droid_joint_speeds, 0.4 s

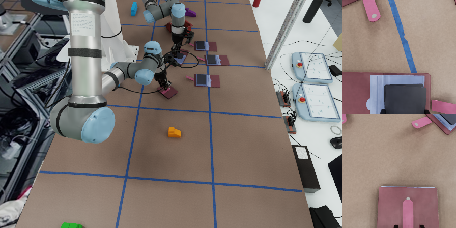R joints 24 -88 115 -64 100 27, 329 -284 59, 15 15 -98, 73 -68 0, 31. L joints -25 -137 -87 -89 -107 -54, 392 24 45, 0 0 -100, -34 -94 0, 54. Camera 407 -1153 1001, -2 59 -81, 100 6 1

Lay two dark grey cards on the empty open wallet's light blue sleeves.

[0.00, 0.00, 0.00, 0.00, 0.00, 0.00, 0.64, 0.01, 0.00, 0.06, -0.07, 0.01, -0.01, 0.84]
